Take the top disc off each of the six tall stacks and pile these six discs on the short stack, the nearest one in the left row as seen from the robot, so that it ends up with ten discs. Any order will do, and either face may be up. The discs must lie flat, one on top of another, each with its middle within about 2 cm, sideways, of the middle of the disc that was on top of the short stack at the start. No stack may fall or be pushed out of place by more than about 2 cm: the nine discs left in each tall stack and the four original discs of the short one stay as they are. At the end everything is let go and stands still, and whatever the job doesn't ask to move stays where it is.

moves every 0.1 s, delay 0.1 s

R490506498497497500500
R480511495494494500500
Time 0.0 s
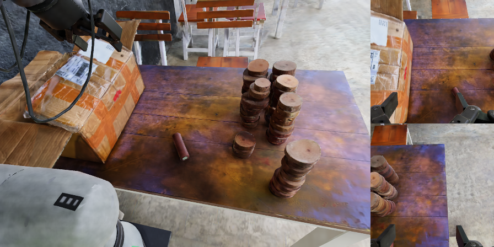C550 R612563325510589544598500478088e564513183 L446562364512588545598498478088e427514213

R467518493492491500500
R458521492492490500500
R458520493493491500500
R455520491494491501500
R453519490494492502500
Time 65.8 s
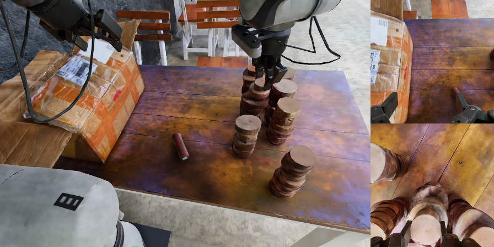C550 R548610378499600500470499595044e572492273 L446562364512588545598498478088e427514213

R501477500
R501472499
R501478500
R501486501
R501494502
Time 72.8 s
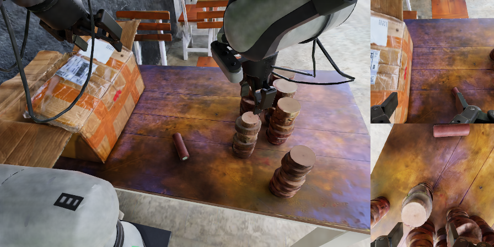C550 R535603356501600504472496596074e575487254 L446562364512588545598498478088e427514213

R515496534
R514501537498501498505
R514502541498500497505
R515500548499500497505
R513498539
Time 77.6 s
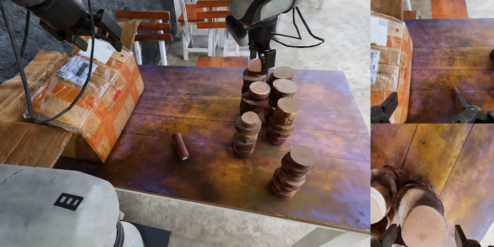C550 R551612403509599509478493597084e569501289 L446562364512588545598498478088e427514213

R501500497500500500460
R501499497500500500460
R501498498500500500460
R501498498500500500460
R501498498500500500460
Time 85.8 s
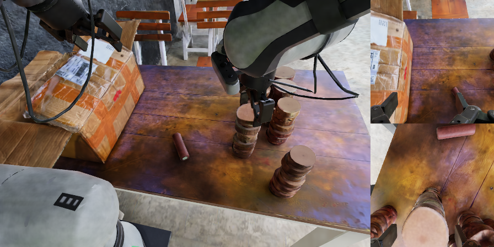C550 R532610346500600500479499598085e575487250 L446562364512588545598498478088e427514213

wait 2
R500489500
R500478500
R500458500
R500442500
R499439501
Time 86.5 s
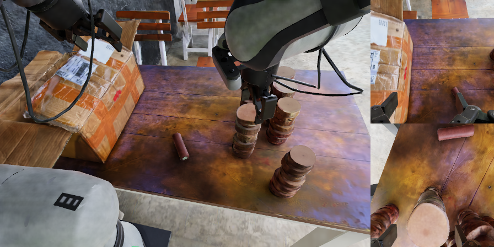C550 R533603346500600501479499598085e576486246 L446562364512588545598498478088e427514213

R499442502
R499463502
R498481502
R498495503
R498501503497499500500
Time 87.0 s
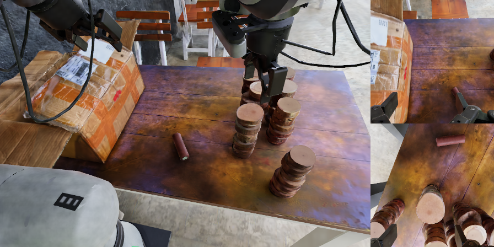C550 R533588345500600503479497598085e579486239 L446562364512588545598498478088e427514213

R498501503497499500500
R498501503497499500500
R498501505
R498501506
R498502506
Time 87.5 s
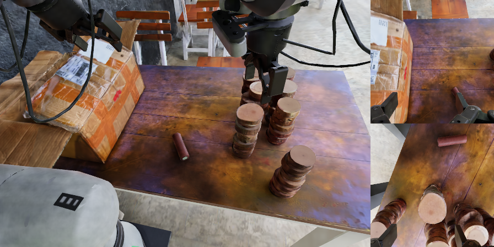C550 R533588345500600501479499598085e579486239 L446562364512588545598498478088e427514213

R498502504
R499502503
hold
hold
R501499498
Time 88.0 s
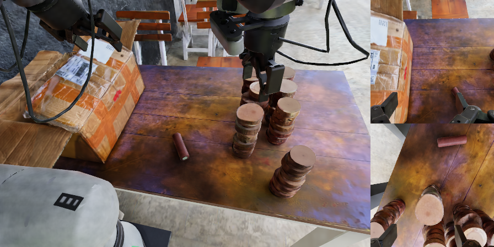C550 R532589347500600500478500598085e578486242 L446562364512588545598498478088e427514213

R501499498
R501499498
R501499498
R501499498
R501499498
R501499498
R501499498
R501499498
R501499498
R501499498
R501499498
R501499498
R501500498
R501500498
R501501499
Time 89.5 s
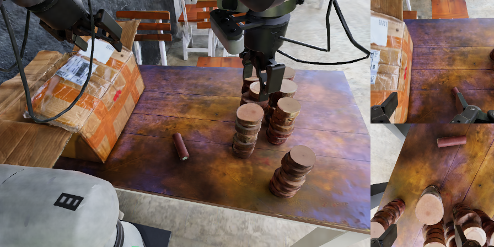C550 R532588346500600500478500598085e578486241 L446562364512588545598498478088e427514213

hold
hold
hold
hold
hold
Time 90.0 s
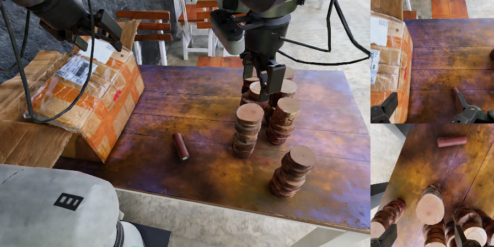C550 R533588346500600500478500598085e578486241 L446562364512588545598498478088e427514213

done
